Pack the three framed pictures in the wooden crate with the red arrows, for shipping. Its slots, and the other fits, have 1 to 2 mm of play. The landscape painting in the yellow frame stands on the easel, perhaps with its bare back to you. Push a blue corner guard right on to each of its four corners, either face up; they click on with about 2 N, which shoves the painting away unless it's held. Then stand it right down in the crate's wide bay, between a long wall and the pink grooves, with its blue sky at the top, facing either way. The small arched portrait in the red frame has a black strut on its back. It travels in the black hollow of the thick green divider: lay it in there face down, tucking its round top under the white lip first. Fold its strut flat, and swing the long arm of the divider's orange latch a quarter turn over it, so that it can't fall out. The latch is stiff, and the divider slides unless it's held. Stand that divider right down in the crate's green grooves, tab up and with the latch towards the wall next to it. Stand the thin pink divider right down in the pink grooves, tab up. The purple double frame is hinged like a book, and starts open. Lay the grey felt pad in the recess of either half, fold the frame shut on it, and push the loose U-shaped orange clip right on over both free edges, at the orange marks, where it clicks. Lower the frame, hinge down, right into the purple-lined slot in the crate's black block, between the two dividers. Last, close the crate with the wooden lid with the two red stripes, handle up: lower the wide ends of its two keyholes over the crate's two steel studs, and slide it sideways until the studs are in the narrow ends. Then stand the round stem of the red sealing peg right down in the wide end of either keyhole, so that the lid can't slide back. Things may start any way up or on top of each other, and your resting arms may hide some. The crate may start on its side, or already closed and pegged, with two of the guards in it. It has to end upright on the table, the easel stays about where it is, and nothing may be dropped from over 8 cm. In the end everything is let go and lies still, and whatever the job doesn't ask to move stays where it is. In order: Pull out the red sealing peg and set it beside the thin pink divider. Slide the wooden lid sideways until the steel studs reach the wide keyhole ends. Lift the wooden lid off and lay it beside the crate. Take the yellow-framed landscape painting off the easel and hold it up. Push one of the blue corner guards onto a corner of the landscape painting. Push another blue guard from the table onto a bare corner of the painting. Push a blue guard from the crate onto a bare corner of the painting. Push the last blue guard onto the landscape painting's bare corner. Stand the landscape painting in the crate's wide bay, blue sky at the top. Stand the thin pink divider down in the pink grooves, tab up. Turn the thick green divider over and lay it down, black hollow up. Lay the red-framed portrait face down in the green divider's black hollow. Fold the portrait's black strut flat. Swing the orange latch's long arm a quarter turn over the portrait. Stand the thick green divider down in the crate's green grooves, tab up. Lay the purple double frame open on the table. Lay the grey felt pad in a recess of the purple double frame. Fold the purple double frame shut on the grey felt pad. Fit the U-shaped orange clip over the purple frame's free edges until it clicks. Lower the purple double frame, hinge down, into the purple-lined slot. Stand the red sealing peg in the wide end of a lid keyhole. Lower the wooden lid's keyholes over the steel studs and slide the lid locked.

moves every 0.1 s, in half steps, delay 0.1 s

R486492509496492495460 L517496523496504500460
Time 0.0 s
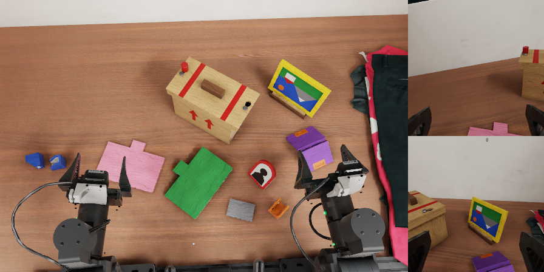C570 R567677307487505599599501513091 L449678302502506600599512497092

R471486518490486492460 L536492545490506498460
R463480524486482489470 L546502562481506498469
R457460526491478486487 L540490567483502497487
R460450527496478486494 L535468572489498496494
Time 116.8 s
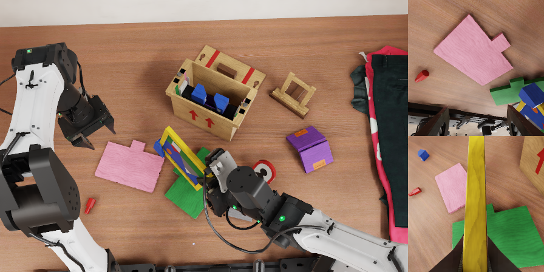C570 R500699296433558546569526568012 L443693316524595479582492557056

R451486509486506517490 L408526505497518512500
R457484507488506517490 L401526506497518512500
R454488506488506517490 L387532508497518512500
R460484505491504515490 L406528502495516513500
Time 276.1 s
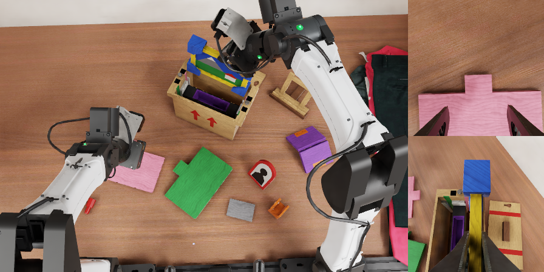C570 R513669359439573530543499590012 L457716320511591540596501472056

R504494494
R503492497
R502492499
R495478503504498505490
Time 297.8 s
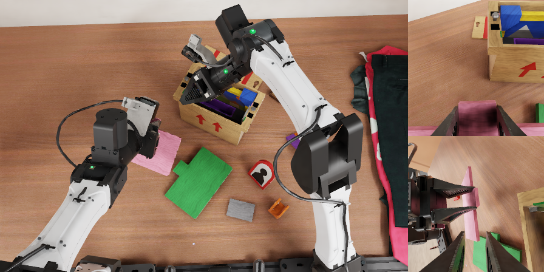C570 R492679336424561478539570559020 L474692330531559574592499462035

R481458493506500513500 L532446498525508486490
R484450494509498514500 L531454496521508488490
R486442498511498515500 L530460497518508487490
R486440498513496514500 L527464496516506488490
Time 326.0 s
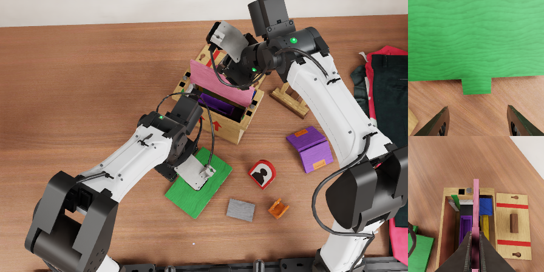C570 R512671352444577530546498589007 L487714308503600506439506421056

R500496496
R500496496
R500496496
R501496497
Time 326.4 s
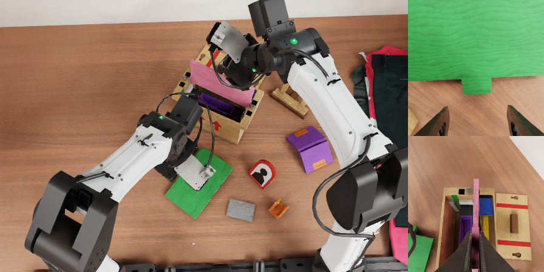C570 R512671352444577530546498589007 L487714308503600506439506421056

R499496498
R499496498
R499496498
R501494497
R502490495
R502490495
R501490493502498499495
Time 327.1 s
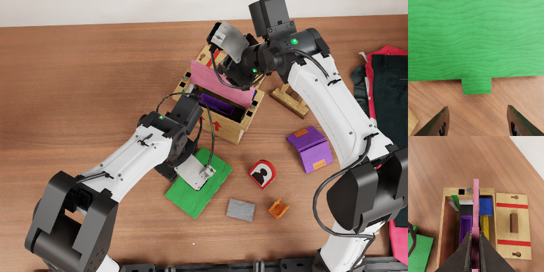C570 R513671352444577530546498589007 L487714308503600506439506421056

R499490494
R499490494
R498494496
R497498499
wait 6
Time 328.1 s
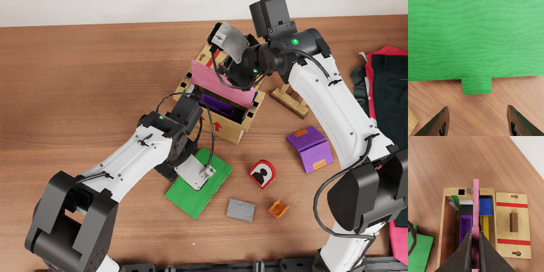C570 R513671352444577530546498589007 L487714308503600506439506421056

hold
R499490498503500501495
R503480497
R502474495505502502495
R502468495506500504495
R502468495506500504495
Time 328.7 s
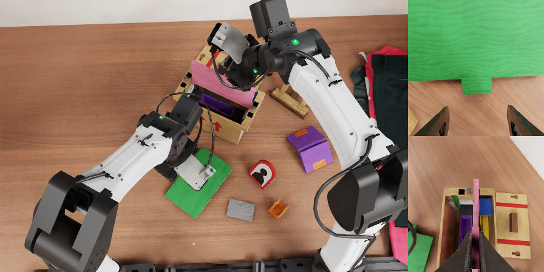C570 R513671351444577531545498589007 L487714308503600506439506421056

R502468495506500504495
R500474496503502503495
R501480497
R502480499
R502478499
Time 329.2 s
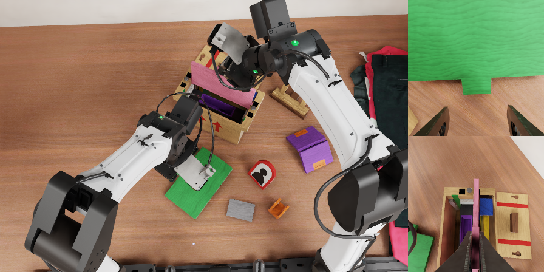C570 R513672351444577530545498589007 L487714308503600506439506421056

R502474499
R502474499
R502474499
R502474499
R502474499
R502478499
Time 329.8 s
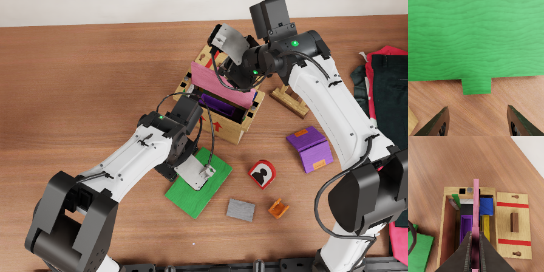C570 R513671351444577531545497589007 L487714308503600506439506421056

R501484502
R499492503
R499496503
R499496503
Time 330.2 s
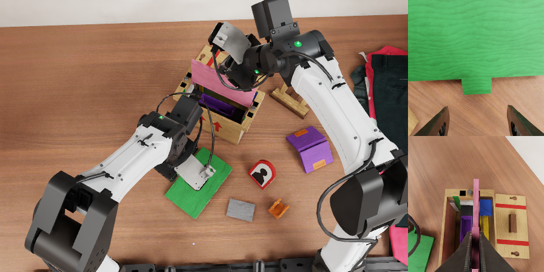C570 R513669351443576532546497589007 L487714308503600506439506421056

R499496503
R499496503
R499496503
R499496503
R499496503
R499496503
hold
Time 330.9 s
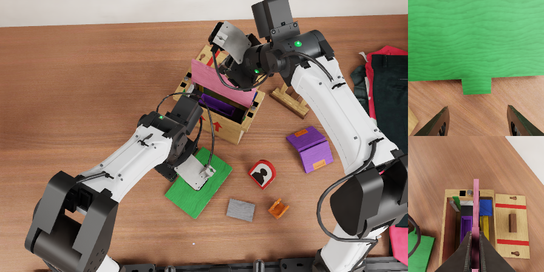C570 R513669351443576532546497589007 L487714308503600506439506421056

hold
hold
hold
R500504500499498498495
R499508498
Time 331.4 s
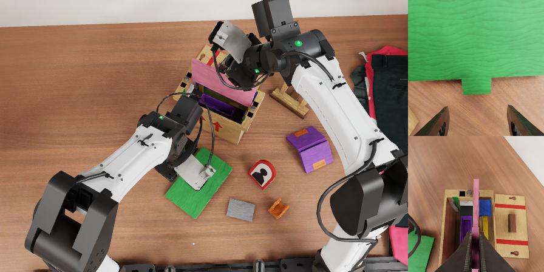C570 R513669351443576532546497589007 L487714308503600506439506421056

R498510496499496498495
R499512494
R500512496
R499512494
R498512496
R499512498
R499512498
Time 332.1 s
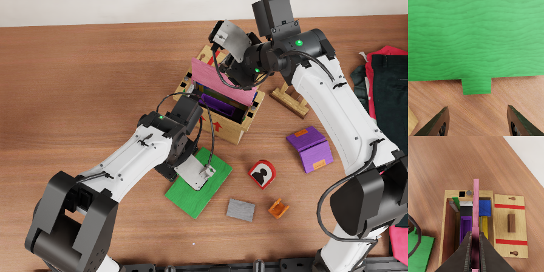C570 R513668351444576532546496589007 L487714308503600506439506421056

R499510498
R499510498
R499510498
R499510498
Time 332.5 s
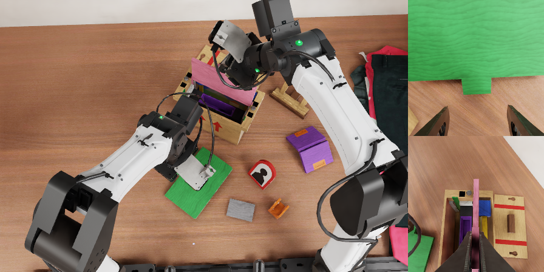C570 R513668351444576532545496589007 L487714308503600506439506421056

R499510498
R499510498
R499510498
R499510498
R499508498
R499508498
R499508498
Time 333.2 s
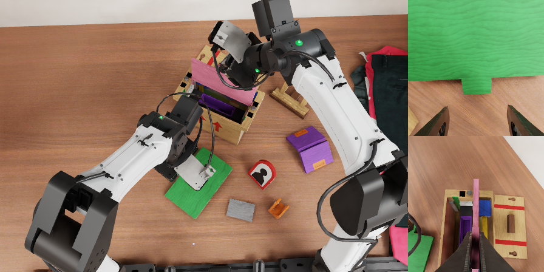C570 R513668351443576532545496589007 L487714308503600506439506421056

R500508500
R500508500
R500508500
R500506500
hold
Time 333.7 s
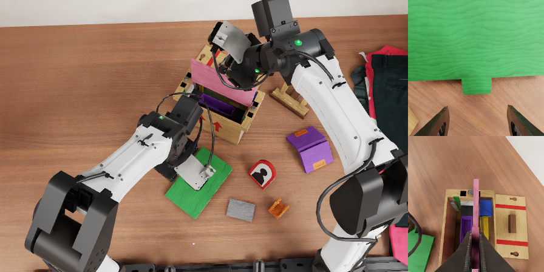C570 R513669351443576531545496589007 L487714308503600506439506421056

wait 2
R500512500497500499495
R500520500495500498495
R500518500
R500520500
R503516501497502497495
